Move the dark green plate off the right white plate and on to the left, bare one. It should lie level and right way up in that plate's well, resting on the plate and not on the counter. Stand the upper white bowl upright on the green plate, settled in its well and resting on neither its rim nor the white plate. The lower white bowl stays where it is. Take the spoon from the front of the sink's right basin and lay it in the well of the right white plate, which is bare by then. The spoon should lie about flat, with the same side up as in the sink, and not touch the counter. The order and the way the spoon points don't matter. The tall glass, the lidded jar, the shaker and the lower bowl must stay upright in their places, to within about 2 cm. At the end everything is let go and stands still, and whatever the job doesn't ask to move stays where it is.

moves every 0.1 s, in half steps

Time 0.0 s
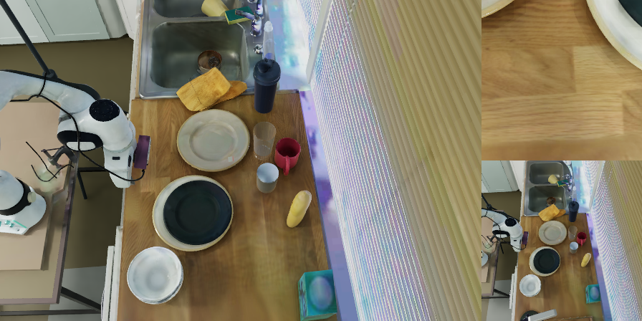C562 R418782390497600500503500400080e313665380

R529478477488498499460
R558456455476494496460
R584434434467492496474
R598424427461494497494
R604422426461496497500
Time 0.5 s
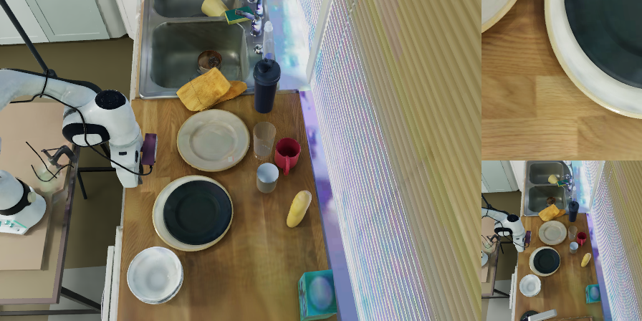C562 R428773381501599484508484402040e317665380

R607424427458496496500
R607428427458496496500
R605428428458496496500
R576448450471498499500
R549470472484500499500
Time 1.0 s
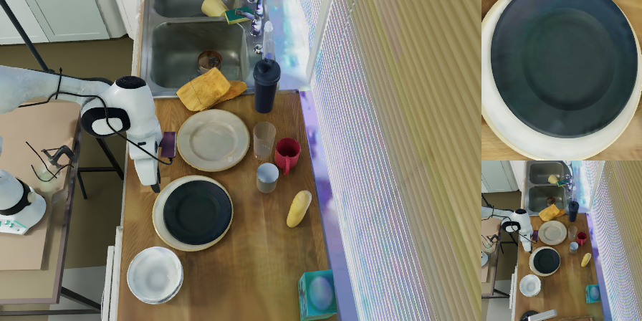C562 R443761369505593463512463408040e326666380

R525486488491502500500
R510490493494502501500
R505490496494504501500
R505488496496504500500
R506490495495504498500
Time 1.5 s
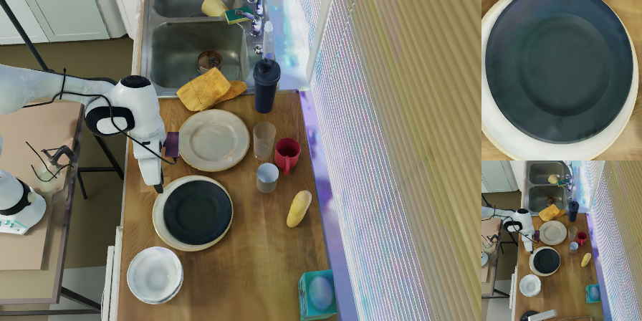C562 R446761368505592462512461409040e329667380

R506490495495502498500
R505492496
R505492496
R505492496
R505492496
R504492494
R505492496
R503494496
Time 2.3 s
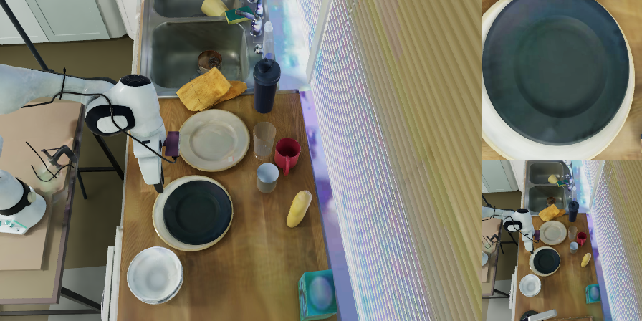C562 R446760368505592460512460409040e329667380

R503494496
R501496497
R501496497
R501496497
R501496497
R501496497
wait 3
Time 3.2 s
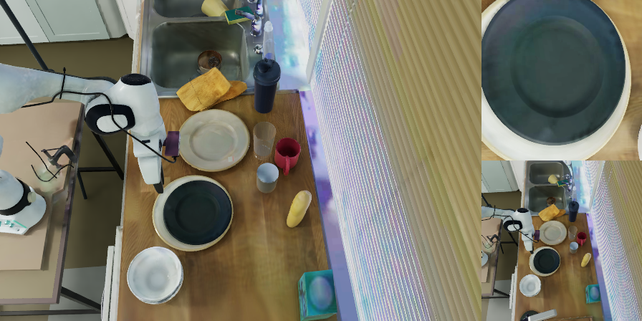C562 R446759367505591459511459409040e329667380

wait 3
R516514477498502501500
R531524454496504500500
R544536435
R553544426497504499500
R561546424497504499500
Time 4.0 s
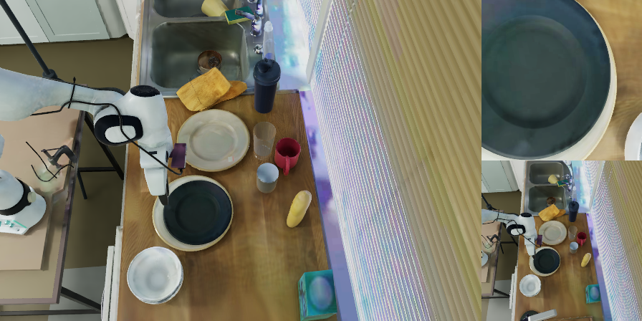C562 R450763360504590457509456410040e334668379

R561546424496502497500
R562544426496502497500
R561542429496502497500
R560540427496502497500
R560538427496502495500
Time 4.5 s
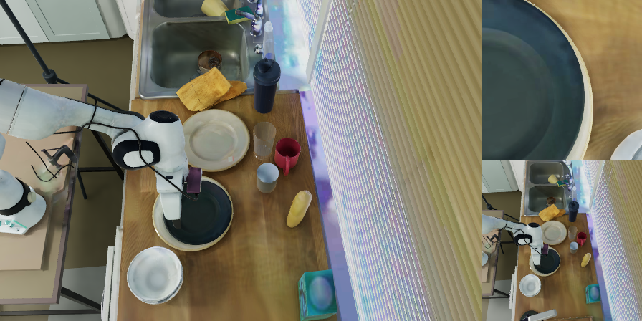C562 R459771345502588453507453412040e346672376

R562540426496502495500
R560540427496502495500
R555550429496502495500
R548554437
R536544454
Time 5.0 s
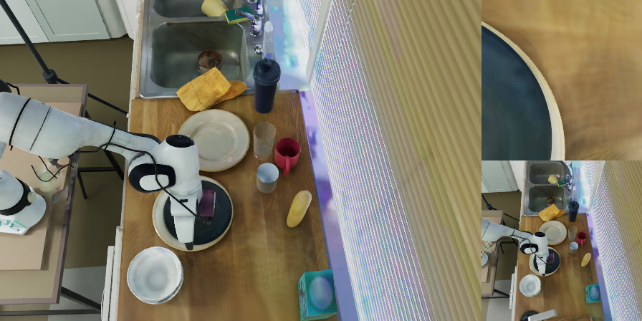C562 R469781331501587450504450413040e358678371

R525544468
R518538478
R512534483
R509526487
R506524490
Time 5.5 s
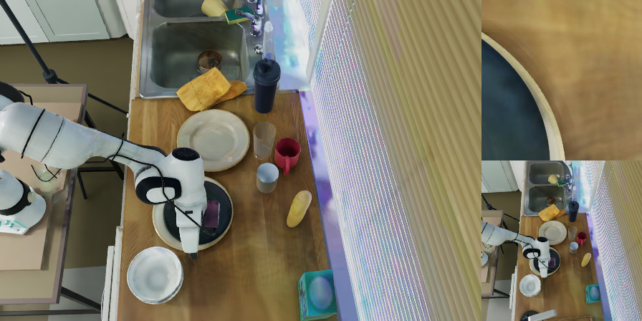C562 R471788327501587450504450413040e363682369

R506520493
R506514495
R505512496
R505510496
R505510496
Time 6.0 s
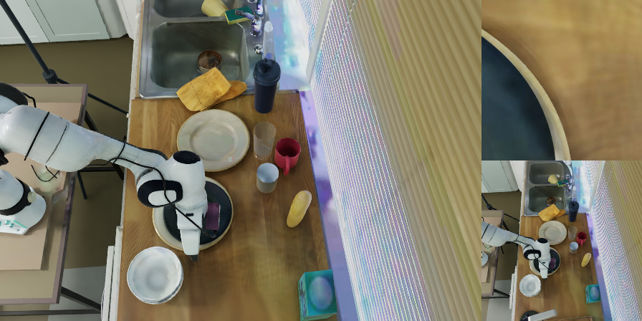C562 R471791327501587450504450413040e364683369

R505510496
R503510496
R503508496
R503508496
R503508496
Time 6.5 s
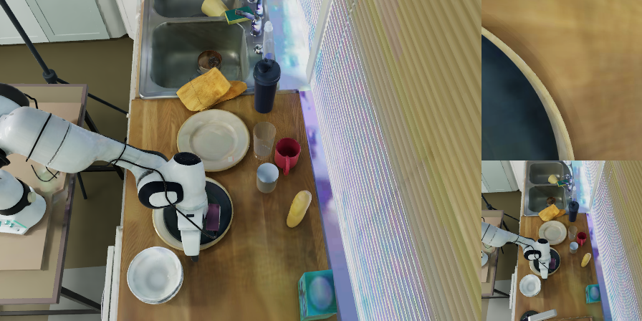C562 R471793327501587450504450413040e365684369

R503506496
R503506496
R503506496
R503506496
R501506497
R497506499
R496506502
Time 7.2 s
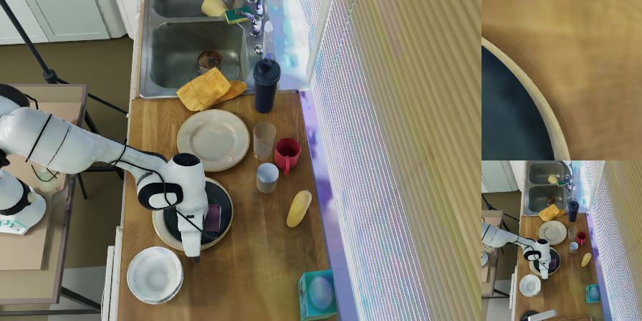C562 R472793326503587450504450413040e365684369

R495506503
R495508503
R510506506498488501500
R524506509498476501500
R536506516499466503500
R541508520502460504500
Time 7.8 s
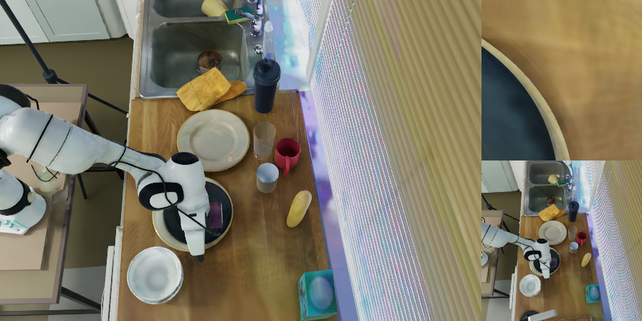C562 R476792327508586450512449415040e365684369

R542508524502456504500
R544508528502456504500
R543508530501456502500
R541508534501456502500
R524508533502468504500
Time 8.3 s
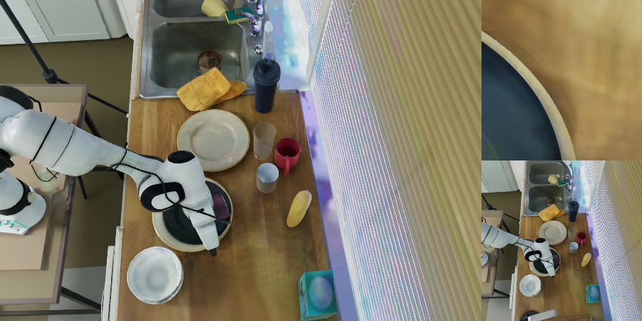C562 R484793331521586453533449420040e366685369

R507510530502480504500
R495510527502488504500
R487512528502492504500
R482512531504494503500
R477514535504494503500
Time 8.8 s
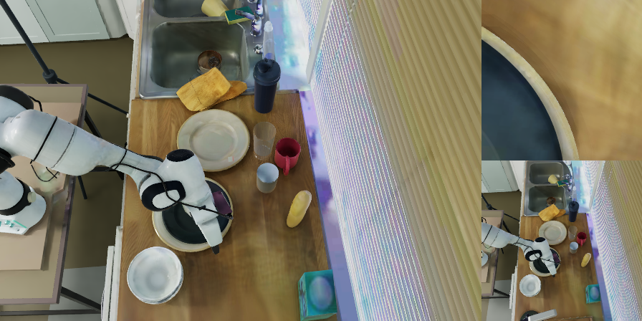C562 R485793332523585453537448423040e367685369

R474516539504496503500
R469516541504496505500
R463518544504498505500
R460520546504500505500
R458520547
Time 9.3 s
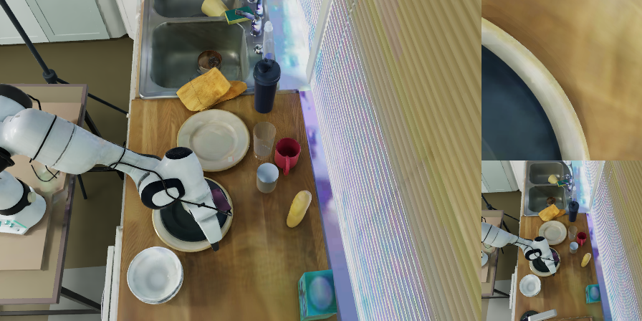C562 R484793335524585454538448424039e366685369

R458522547
R455524546
R455526546
R453526545
R453528545504500505500
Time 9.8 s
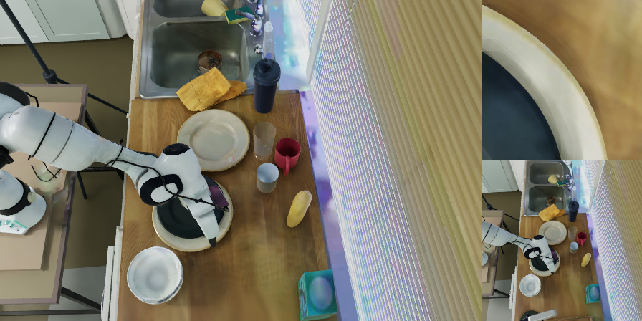C562 R482794338524585453538448424039e365684370

R453528545504500505500
R451526546504500505500
R455524541504500505500
R459522535504500505500
R463520529504500505500
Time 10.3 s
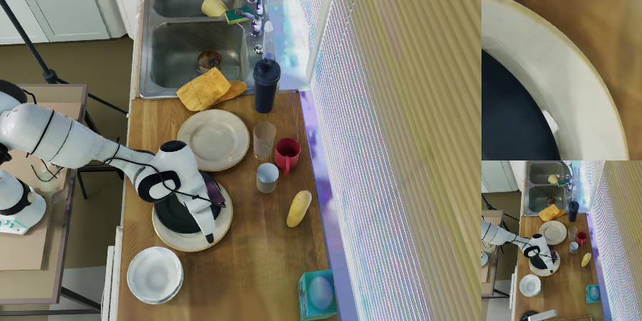C562 R480796341524585454538448424039e364683371

R468516522
R474496515
R477480509
R474448515
R470416521
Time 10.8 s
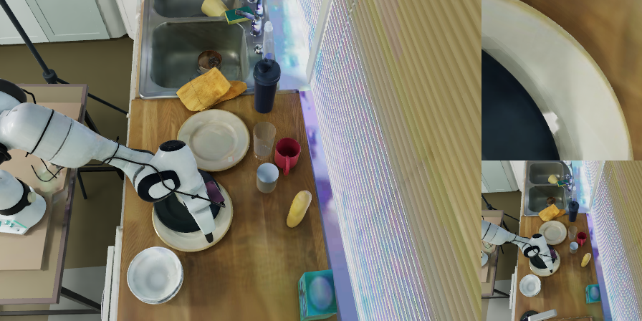C562 R480795342524586454538448423039e363682372

R458392547501500502500
R444382569497500504500
R429406589495500503500
R421436600492502502500
R420462598494504501500
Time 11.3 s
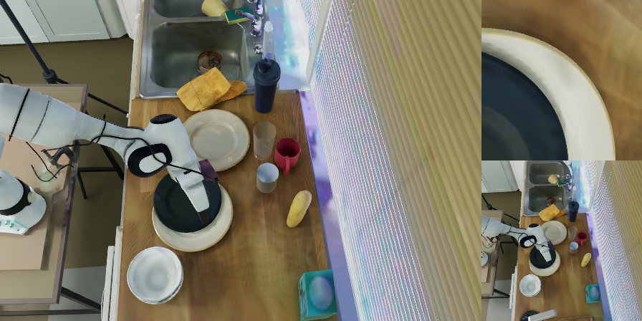C562 R475781354525584452537446425039e354676376

R422476592491504500500
R426478586488502499500
R430474582488502497500
R430472582487502495500
R430468582487504495500
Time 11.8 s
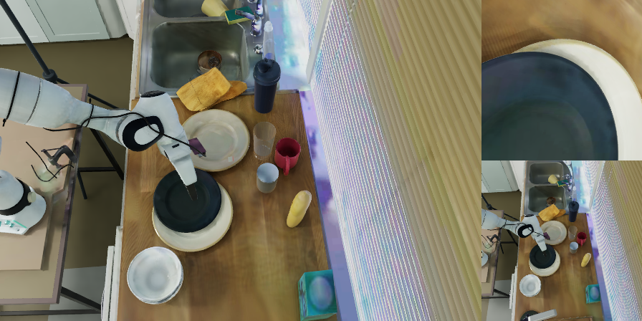C562 R467780372526581448535441427039e348673381

R431466579487504495500
R431466579485504496500
R432466581484502494500
R433468578486502493500
R433470578486502493500
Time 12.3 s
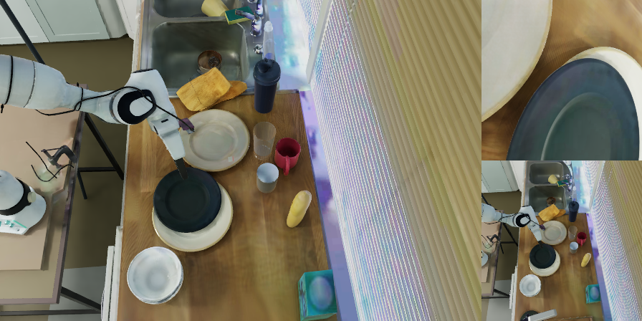C562 R458779389528576442533436431039e345672385

R434472576484502494500
R438474569484502494500
R450476548488502497500
R462494527492502497500
R472510511493502499500
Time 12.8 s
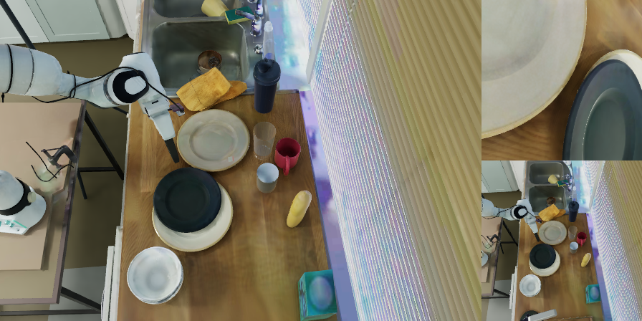C562 R452778401530573438530431434039e343672388

R477522502495502498500
R480518501
R484520503
R488516503
R490516502
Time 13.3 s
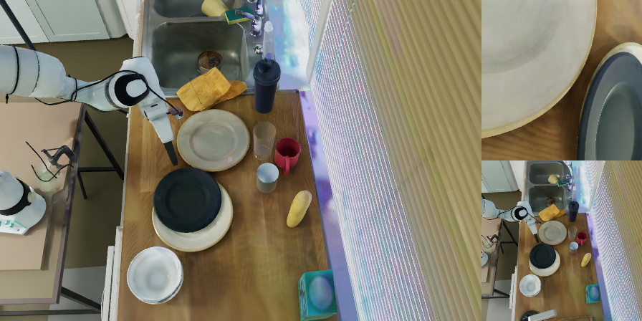C562 R450782400529571436529430435039e345672389

R492514502
R492516502
R492516502
R493514499
R493508499
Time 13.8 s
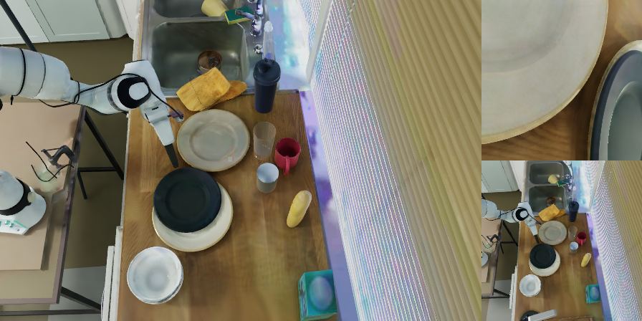C562 R450786400529571436529430435039e347673389

R493502499
R493498499
R493494499
R493494499
R493494499
R493494499
R493494499
R493494499
R496492500
R496492500
R496492500
R496492500
R496492500
R496492500
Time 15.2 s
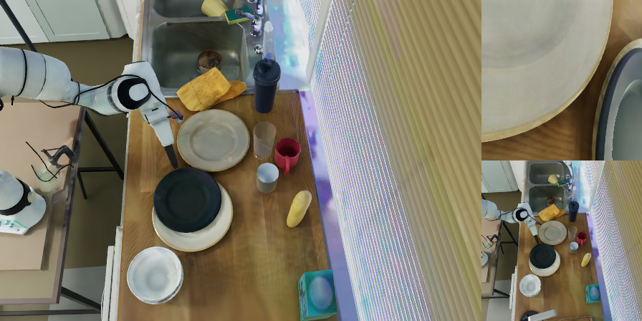C562 R450787400529571436529430435039e348674389

R496492500
R496494502
hold
hold
hold
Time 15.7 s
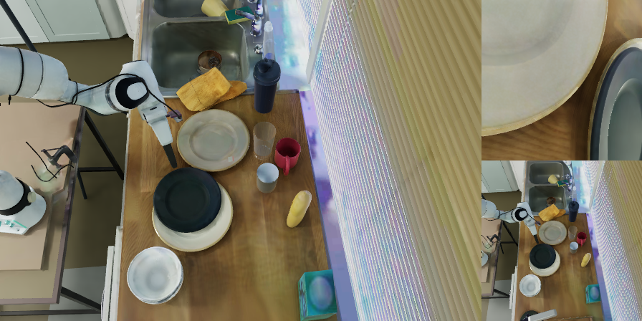C562 R449786400530571436529429436039e346673389

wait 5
R506512490
R513522481
R517530474
R521534470
R520532473
R520532477
R519530480
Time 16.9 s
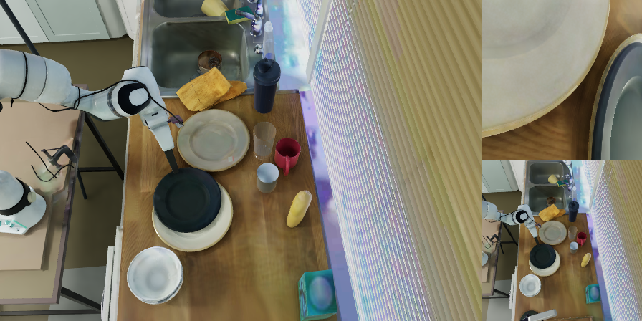C562 R450789397530571436529429436039e348673389

R518528482
R518528482
R519528480
R519528480
R518526482
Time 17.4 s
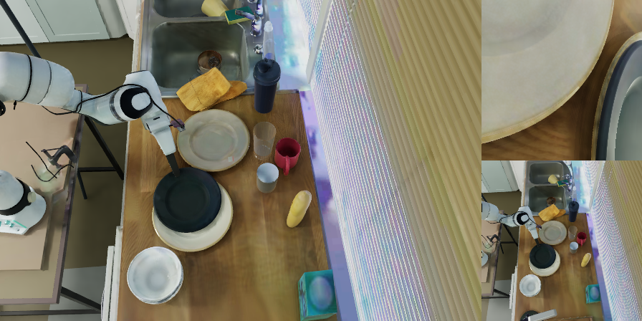C562 R451792394530571436529429436039e349674388

R515522486
R515518489
R514514491
R514512491
R514512491
R513512494
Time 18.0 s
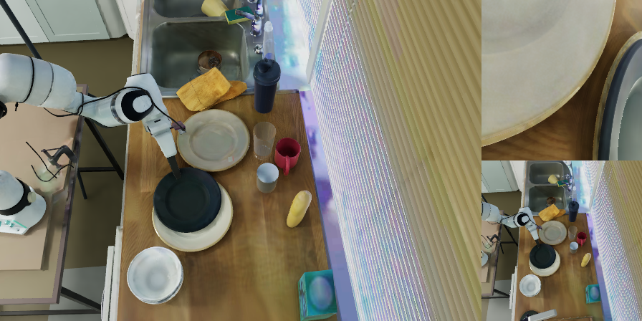C562 R452793393530571436529429436039e350675388

R512510497
R509506500
R508502503
R509500505
R509498505
R508498503
R508498503
R508500503
R508500503
R508500503
R508500503
R508500503
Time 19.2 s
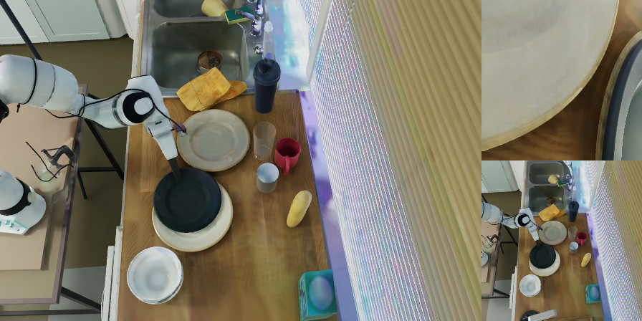C562 R452794393530571436530429436039e351675388

R508500503
R505500502
hold
hold
R500498500498500501461
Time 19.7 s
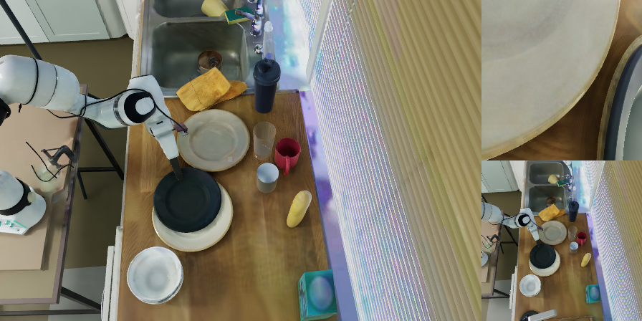C562 R453794393530571436529430435032e352676388

R500498500498500501461
R500498500498500501476
R498500501498500501484
R496500502498500501484
R496502502499500503485
R496502502
R496502502
R496502502
R495502503
R495502503
R495502503
R495502503
R495502503
R496490497493500499490
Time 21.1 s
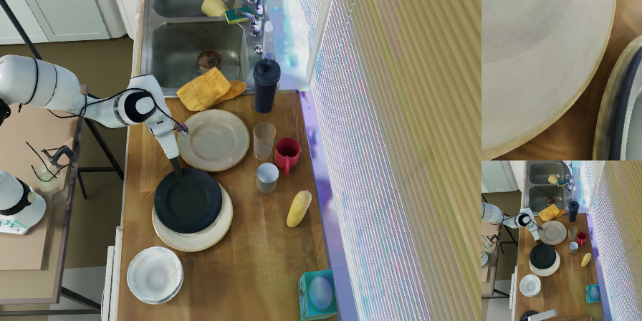C562 R454794393530570436529429436016e352676388

R497478495488500497490
R498466492483500493490
R500460491480500492486
R502456490481500489488
R502454490481500487489
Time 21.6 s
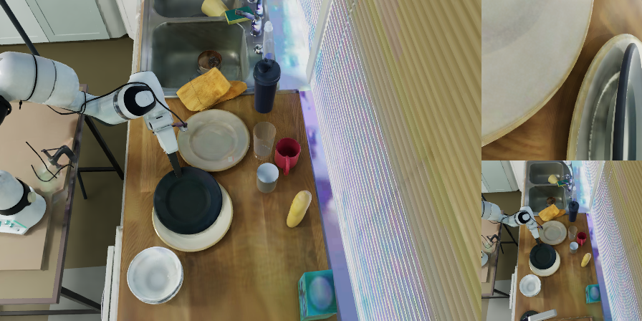C562 R454788391532562428528422444009e351675390

R495442498482498486491
R487430504482496486493
R479420512485494487494
R475408517484492485495
R474394519483486484495
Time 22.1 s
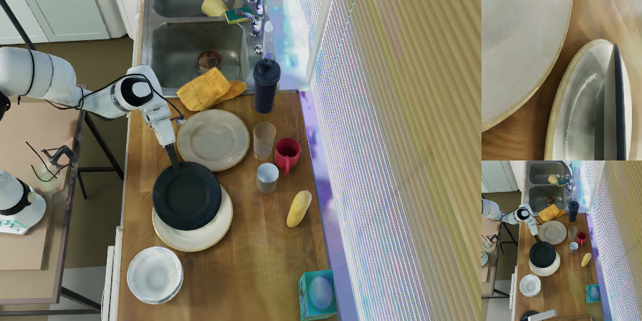C562 R453782393535555424526416452005e349675391

R474388524483478484495
R478402537487466486495
R479416550490454489495
R486436560492448493495
R488448563495444494495
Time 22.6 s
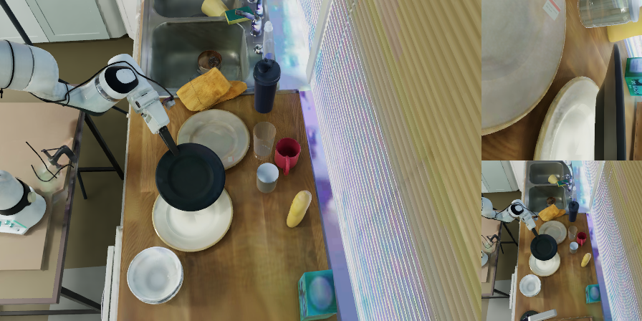C562 R453773405553550432531414461005e341671391

R488456554495444494495
R489460547495444494496
R491460542495444494495
R492462539495444494495
R498462537495444494496
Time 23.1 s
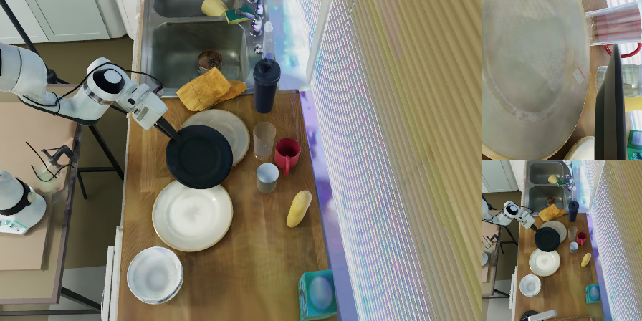C562 R454774418574550455543413474005e335669389

R501464535497446493495
R505464533498448492496
R506466535500448491495
R508472531501452493496
R511476528501456493496
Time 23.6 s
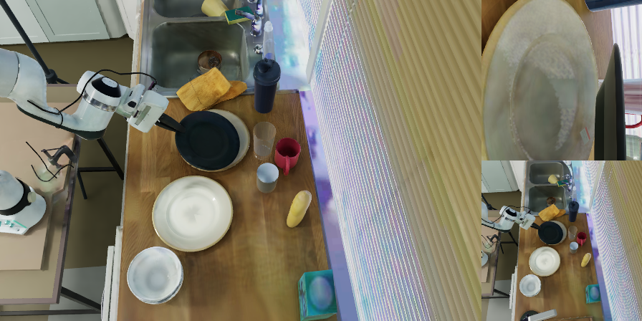C562 R457775427585549482549413491005e335669387

R518488529502468495495
R526496532503478496496
R526496527503488496496
R531504527503492496495
R529508524503492496496
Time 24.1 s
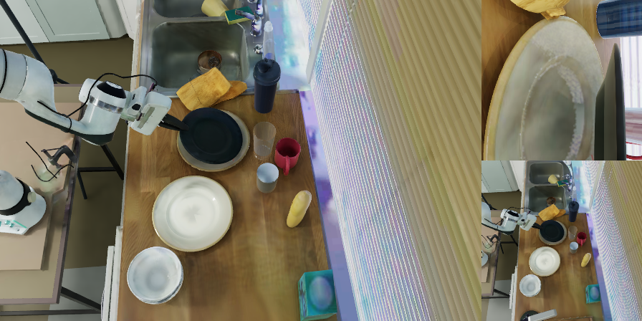C562 R459779431586550492550414498005e338670388

R526504523505492496496
R521502517504494494496
R515496513504496494496
R513492509504498494496
R511492508504498494495
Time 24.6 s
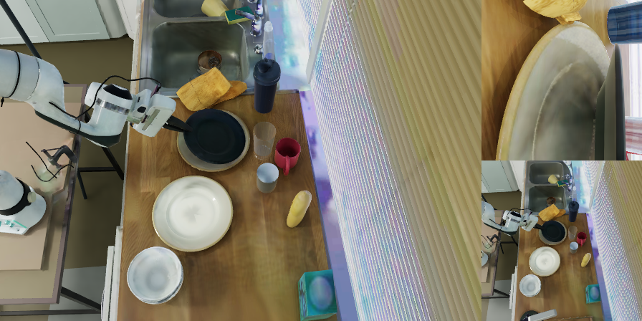C562 R461783433586551494551414498005e343672389

R508496507504498494496
R507502506504500494496
R505502506504500494496
R505500506504500494496
R505496506
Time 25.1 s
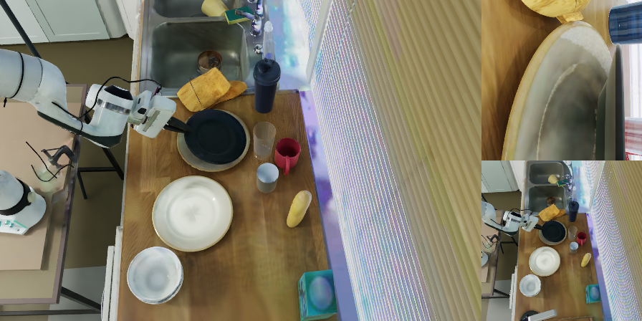C562 R461785433587550494550413498005e344672389

R505494506
R504492505
R504492505
R504492505
R504492505
R504492505
R504492505
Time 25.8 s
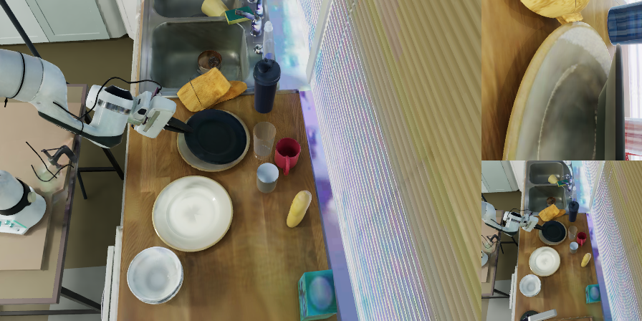C562 R461785433587549494549413498005e345672389

R504490505
R503490505
R502490504
R502490504
R502490504
R502490504
R502490504
R501490502
R501492502
R501492502
R501492502
R501492502
R501492502
R500492500
R500492500
R500492500
R500492500
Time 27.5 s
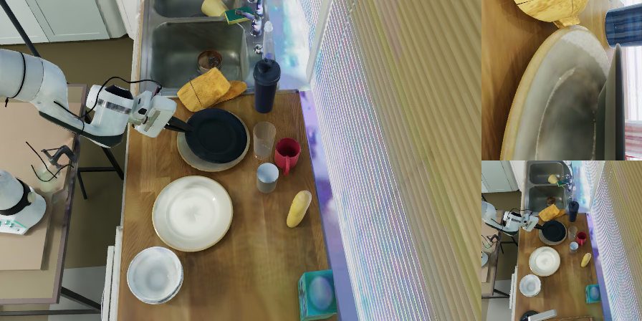C562 R462785434587549495549413497005e345672389

R488492499500500504530
R476490500501500511530
R473504499500500522520
R473516495499500531500
R476522491500500538500
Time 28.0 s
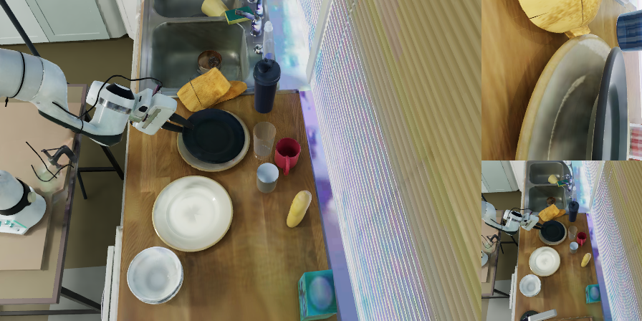C562 R460787436583556496556417496033e345672389

R482526486500500542500
R483528484501500539500
R485528487502498537500
R482524491503498530500
R478518495503498525500
